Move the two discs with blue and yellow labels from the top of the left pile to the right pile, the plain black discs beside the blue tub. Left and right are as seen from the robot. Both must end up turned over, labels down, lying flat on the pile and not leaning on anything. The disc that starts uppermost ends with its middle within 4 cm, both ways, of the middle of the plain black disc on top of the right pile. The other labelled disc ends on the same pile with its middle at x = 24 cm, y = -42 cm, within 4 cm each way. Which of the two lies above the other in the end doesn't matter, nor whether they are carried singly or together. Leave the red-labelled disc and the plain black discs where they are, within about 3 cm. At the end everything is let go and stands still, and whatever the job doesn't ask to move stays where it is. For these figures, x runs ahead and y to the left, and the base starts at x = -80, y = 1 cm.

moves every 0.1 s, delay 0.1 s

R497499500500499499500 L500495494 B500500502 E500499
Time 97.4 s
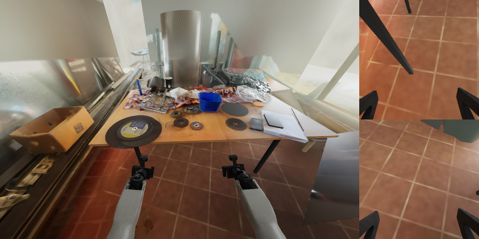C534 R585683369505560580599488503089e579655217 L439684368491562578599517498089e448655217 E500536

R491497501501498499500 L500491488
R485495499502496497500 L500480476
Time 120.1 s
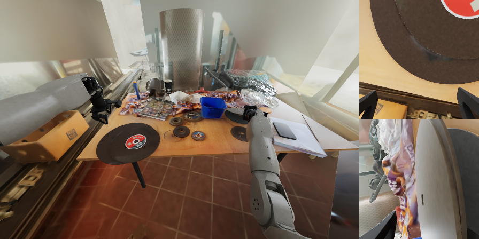C536 R623613433530540586487591462054e571622288 L394595389498599517516517403090e371551275 E500536

R499519497492500502518
R497517494493500502522
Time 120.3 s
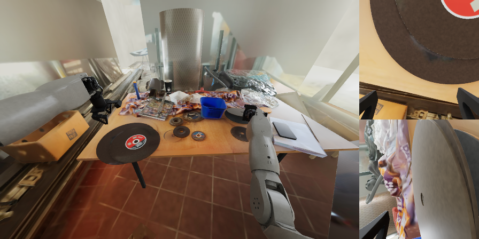C536 R623615432530543585486590459070e571621288 L394595389498599517516517403090e371551275 E500536

R496517489493500502514
R494516482494500502507
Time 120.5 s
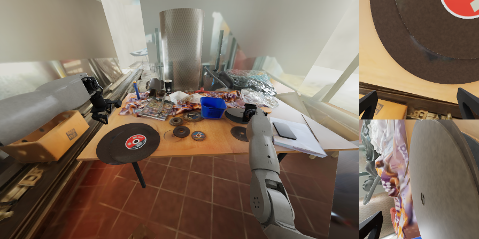C536 R623615432529546584485589457084e571621288 L394595389498599517516517403090e371551275 E500536

R492517477496500501500
R489518475496500501500
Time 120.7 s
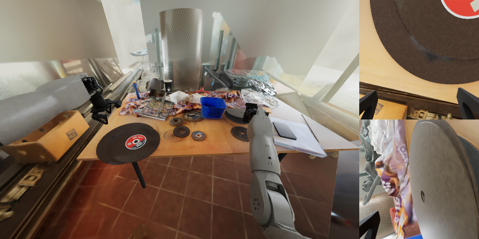C536 R622612428530545584485589457088e570623286 L394595389498599517516517403090e371551275 E500536

R488522474495500501500
R488516471497499500500
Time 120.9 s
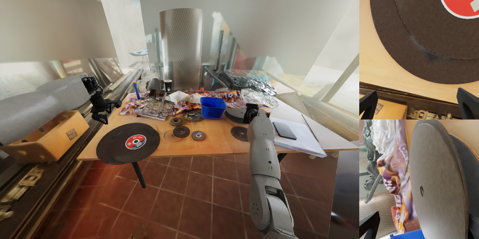C536 R621613425529546584485589457088e569626284 L394595389498599517516517403090e371551275 E500536

R488509468499500500500
R487493463503500498500
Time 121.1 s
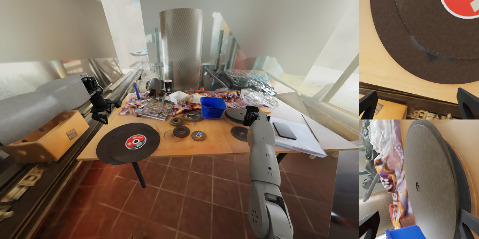C536 R619613420530545584485589458088e568629280 L394595389498599517516517403090e371551275 E500536

R485485460506500497500e495525466
R484485458506500497500e497525464
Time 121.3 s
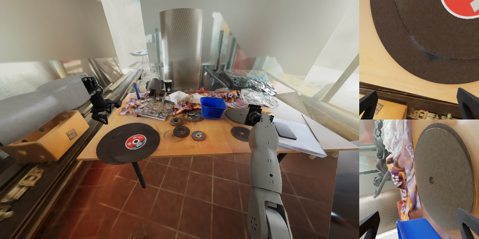C536 R617604414531537588488593465088e566633275 L394595389498599517516517403090e371551275 E500536

R485493458505500498500
R492508473
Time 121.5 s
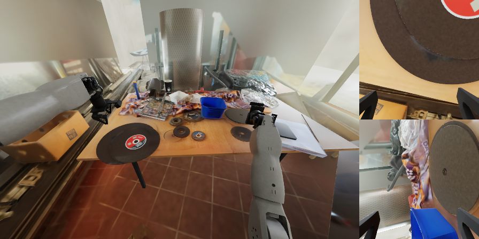C536 R613596406531528591492596473088e565637270 L394595389498599517516517403090e371551275 E500536

R498518489497500501500
R499525499494500502500
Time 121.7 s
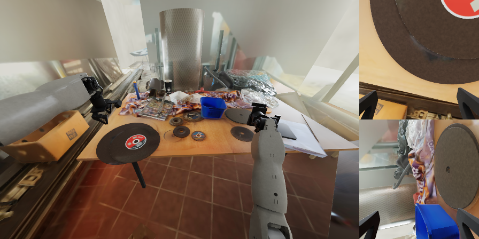C536 R612594401532525592493597476088e565640265 L394595389498599517516517403090e371551275 E500536

R499523499494500502500
R499522499494500502500
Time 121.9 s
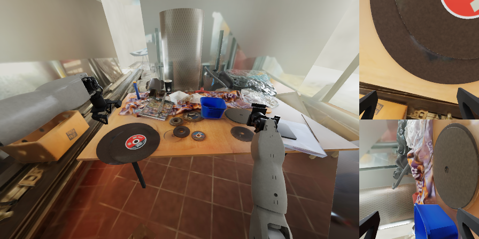C536 R612594402532525592493597476088e565640265 L394595389498599517516517403090e371551275 E500536

R499521499494500502500
R499516499496500501500
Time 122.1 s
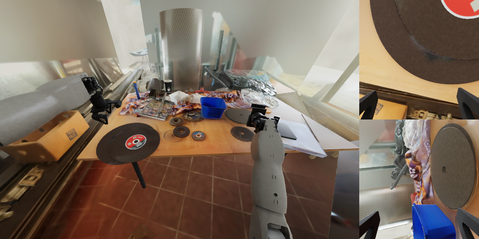C536 R612597402532528591492596474088e565640265 L394595389498599517516517403090e371551275 E500536

R499509499
R499506499
